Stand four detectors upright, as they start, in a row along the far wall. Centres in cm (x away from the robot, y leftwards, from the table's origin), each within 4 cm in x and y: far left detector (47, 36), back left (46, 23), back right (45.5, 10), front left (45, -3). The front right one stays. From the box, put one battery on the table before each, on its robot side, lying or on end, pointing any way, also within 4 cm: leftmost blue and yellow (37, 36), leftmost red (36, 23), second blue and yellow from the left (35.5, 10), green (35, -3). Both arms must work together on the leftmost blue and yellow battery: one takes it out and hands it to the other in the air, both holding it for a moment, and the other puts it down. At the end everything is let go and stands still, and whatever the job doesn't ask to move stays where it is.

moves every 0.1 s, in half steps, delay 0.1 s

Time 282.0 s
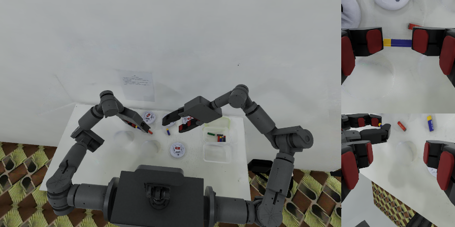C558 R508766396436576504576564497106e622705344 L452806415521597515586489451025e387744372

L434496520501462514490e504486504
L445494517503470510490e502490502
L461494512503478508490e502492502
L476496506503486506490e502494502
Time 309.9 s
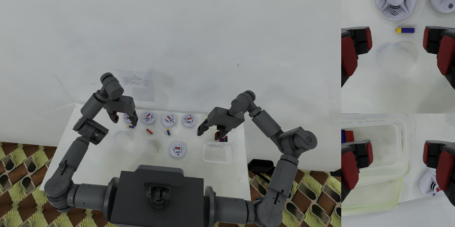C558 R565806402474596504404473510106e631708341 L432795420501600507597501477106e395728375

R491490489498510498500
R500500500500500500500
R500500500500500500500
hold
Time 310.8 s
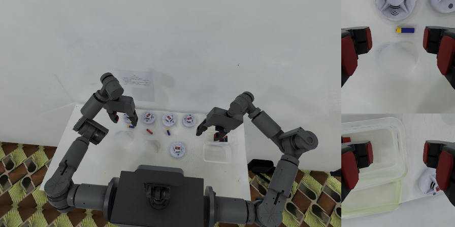C558 R564805400474597504405474515106e631707340 L432795420501600507597501477106e395728375

R502470502
R502472500500500498500
R502478500
R512486503499500494500
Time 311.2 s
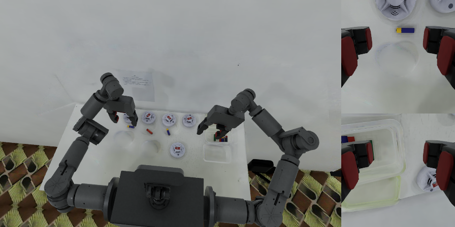C558 R564799400475597504404475515106e630705341 L432795420501600507597501477106e395728375

R522492504497502490500
R524494504497502488500
R522496504499502488500
R520496502499500490500
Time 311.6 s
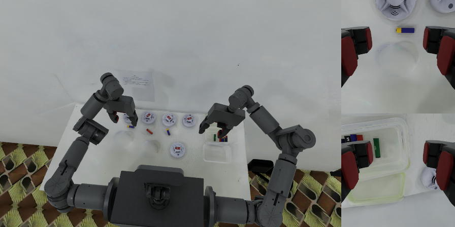C558 R568797401481598503403481516106e626702342 L432795420501600507597501477106e395728375

R518496502499500490500
R516496502499500492500
R514500503497502494500
R514502503497502494500
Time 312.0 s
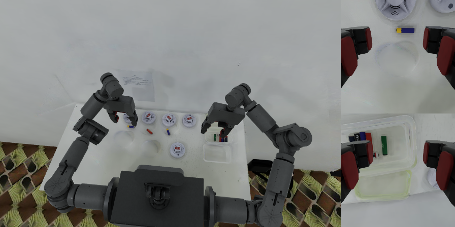C558 R572797402487599502402487517106e622701343 L432795420501600507597501477106e395728375

R512502503499500494500
R512502501499500494500
R510502501
R508502501500500496500
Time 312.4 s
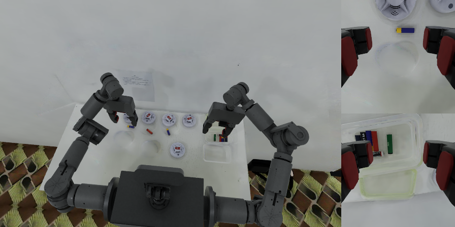C558 R574797402491600501402491517106e620700344 L432795420501600507597501477106e395728375

R508500503500500496500
R508500501500500496500
R508502501500500496500
R506502501
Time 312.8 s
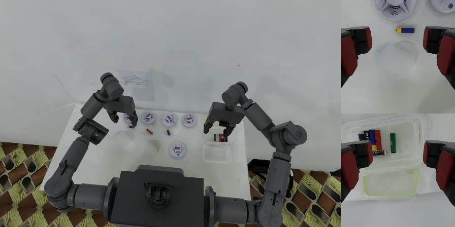C558 R576798402494600501402494518106e618700344 L432795420501600507597501477106e395728375

R504500502500502498500
R504500502500502496500
R504502500
R504502500
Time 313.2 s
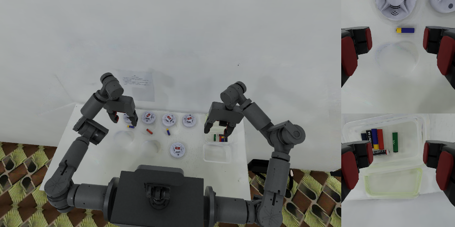C558 R577798403496600501402496518106e617700345 L432795420501600507597501477106e395728375

R506500501498500498500
R504500502
R504500502
R504502500500500498500
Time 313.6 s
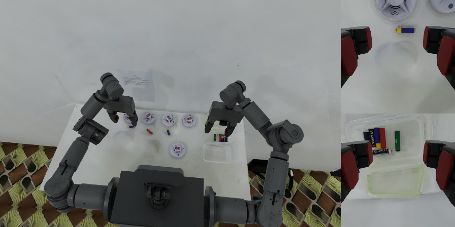C558 R578798403497600500402497519106e615700345 L432795420501600507597501477106e395728375

R506502499
R504500502500500496500
R504500502
hold
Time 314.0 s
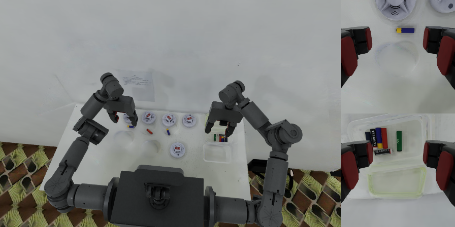C558 R579798403499600500402499518106e614700346 L432795420501600507597501477106e395728375

hold
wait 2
R500500500500500500460
R500500500500500500460
R500500500500500500479
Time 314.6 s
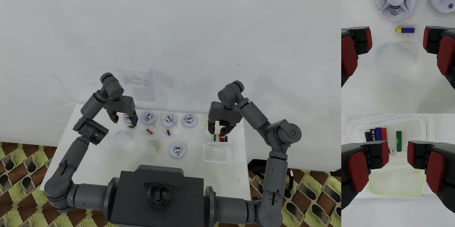C558 R579798403499600500402500518057e614700346 L432795420501600507597501477106e395728375

R500500500500500500461
R500500500500500500513
hold
hold
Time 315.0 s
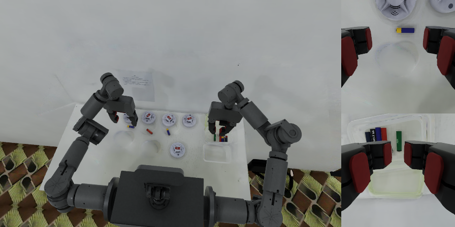C558 R579798403499600500402500518020e614700346 L432795420501600507597501477106e395728375

R500500500500500500523
hold
R500500500500500500508
R500500500500500500511
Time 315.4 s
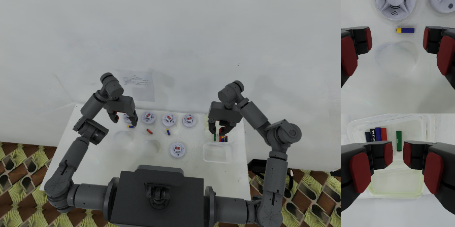C558 R579798403499600500402500518032e614700346 L432795420501600507597501477106e395728375

hold
R500500500500500500514
hold
hold
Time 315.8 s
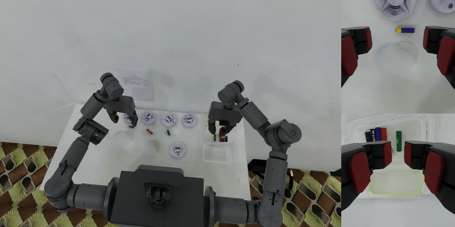C558 R579798403499600500402500518020e614700346 L432795420501600507597501477106e395728375

R500500500500500500523
hold
R500500500500500500509
R500500500500500500513
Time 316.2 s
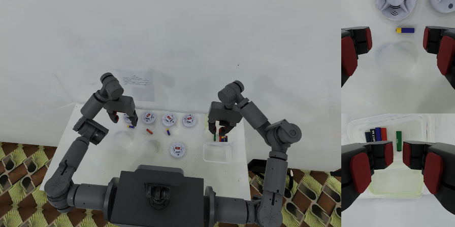C558 R579798403499600500402500518030e614700346 L432795420501600507597501477106e395728375

hold
R500500500500500500515
hold
hold
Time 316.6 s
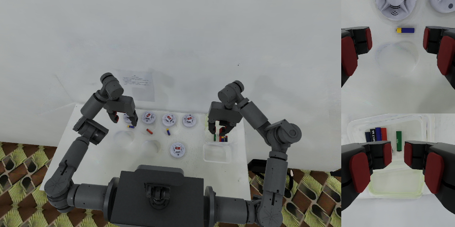C558 R579798403499600500402500518021e614700346 L432795420501600507597501477106e395728375

R500500500500500500523
hold
R500500500500500500508
R500500500500500500510
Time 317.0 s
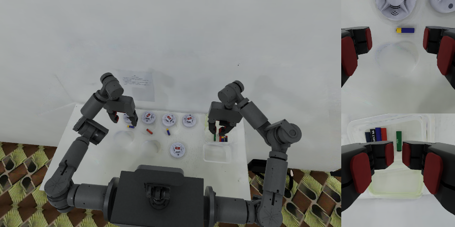C558 R579798403499600500402500518029e614700346 L432795420501600507597501477106e395728375

hold
R500500500500500500513
hold
hold
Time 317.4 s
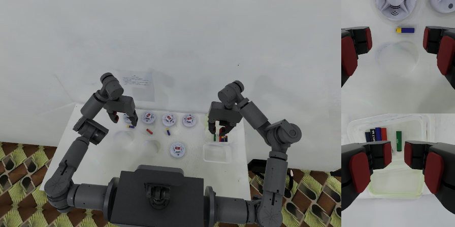C558 R579798403499600500402500518022e614700346 L432795420501600507597501477106e395728375

R500500500500500500518
hold
R500500500500500500505
R500500500500500500515
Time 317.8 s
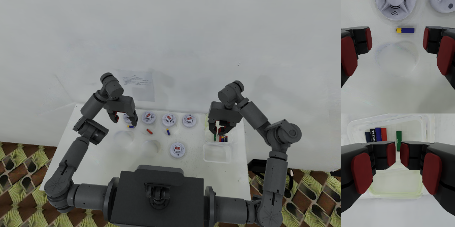C558 R579798403499600500402500518026e614700346 L432795420501600507597501477106e395728375

hold
R500500500500500500509
hold
hold
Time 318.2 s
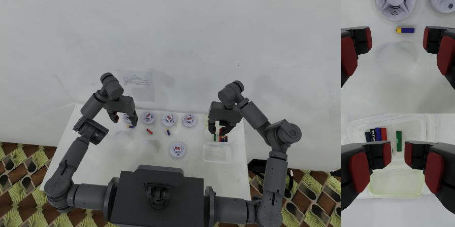C558 R579798403499600500402500518021e614700346 L432795420501600507597501477106e395728375

R500500500500500500520
hold
hold
R500500500500500500515
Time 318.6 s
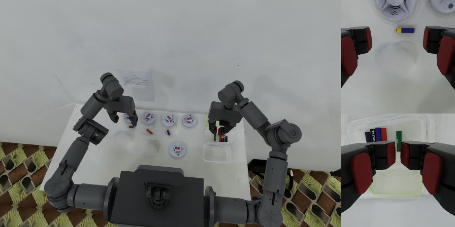C558 R579798403499600500402500518026e614700346 L432795420501600507597501477106e395728375

hold
R499510494500500500509
R497520488
R499526486500498500500
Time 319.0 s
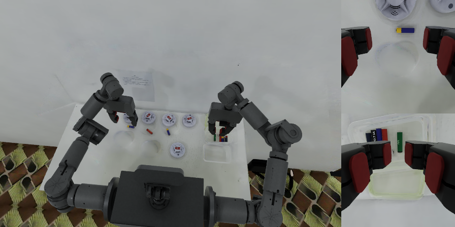C558 R579799402500600500402500518023e615700346 L432795420501600507597501477106e395728375

R497516492500498500514
R499516492500498500500
R497520490
R497520488500498500518
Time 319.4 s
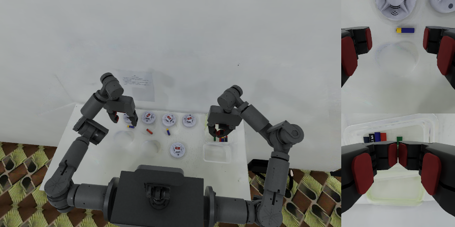C558 R579804400500600500401500516022e618702345 L432795420501600507597501477106e395728375

R497518490
R499512494
R500512498500498500514
R500514500
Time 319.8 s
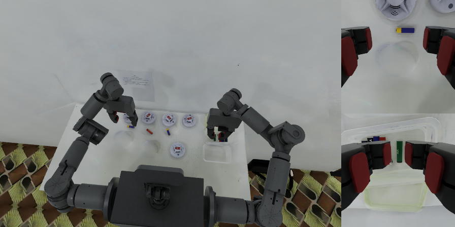C558 R578807398500600500401500515027e619703345 L432795420501600507597501477106e395728375

R500514500500500500509
R500508500
R500508500
R500510500500500500514
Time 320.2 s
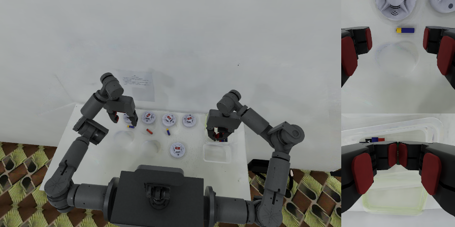C558 R578809398500600499401500515022e620705345 L432795420501600507597501477106e395728375

R500510500
R500510500
R500508502500500500515
R500506500
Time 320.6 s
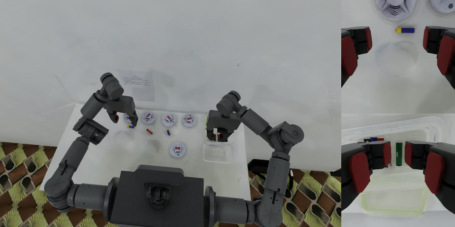C558 R578811398500600499401500515026e620705345 L432795420501600507597501477106e395728375

R500506500500500500510
R498506502
R500506502
R500506500500500500518
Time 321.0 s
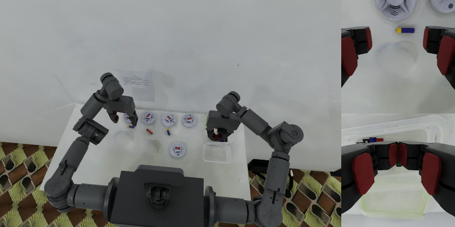C558 R578812398500600499401500515021e620706345 L432795420501600507597501477106e395728375

R500504500
R500504500500500500505
R500504500
R500504500
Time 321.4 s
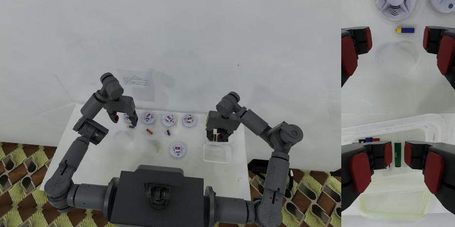C558 R578813398500600499401500515023e620707345 L432795420501600507597501477106e395728375

R500504500502500500513
R500506500
R502506500
R500504500
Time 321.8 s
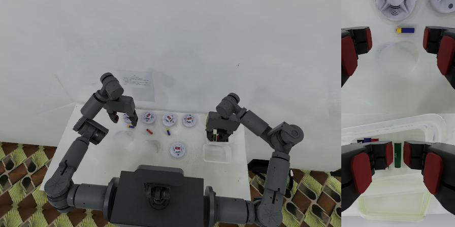C558 R578814398500600500401500515031e621707345 L432795420501600507597501477106e395728375

R500504500
R500504502
R500504500
hold
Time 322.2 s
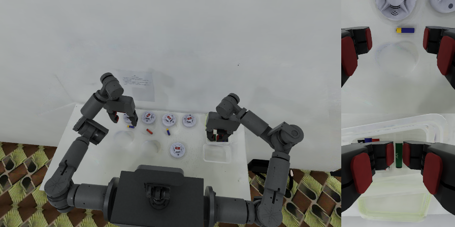C558 R578815398500600500401500515027e621707345 L432795420501600507597501477106e395728375

hold
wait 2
R500500500500500500495
R500500502500500500495
R500502500498500500489
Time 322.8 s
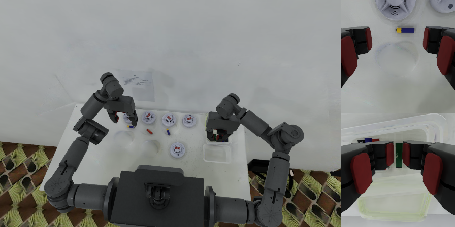C558 R578815398500600500401500515025e621707345 L432795420501600507597501477106e395728375

R506502499498502500489
R502500500500502500496
R500500502500500500495
hold
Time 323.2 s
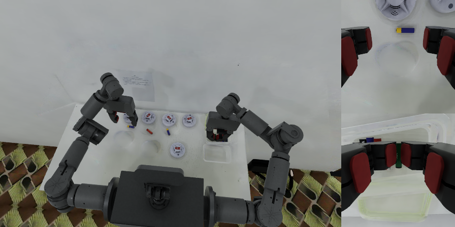C558 R578815398500600500401500515005e621707345 L432795420501600507597501477106e395728375

hold
hold
hold
hold
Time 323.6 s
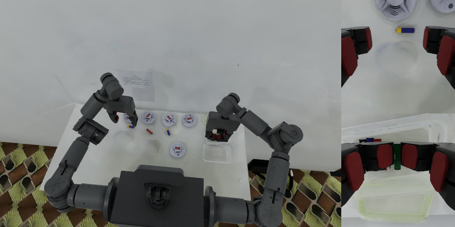C558 R578815398500600499401500515002e621707345 L432795420501600507597501477106e395728375

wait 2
R500488500
R500476500
R502470500
R500470500
R500470500
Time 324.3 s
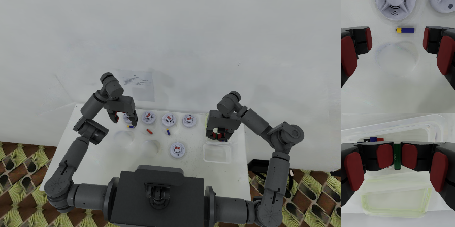C558 R579811398500600499401500516002e620705345 L432795420501600507597501477106e395728375

R500482500
R500482500
R500476500
R498470500
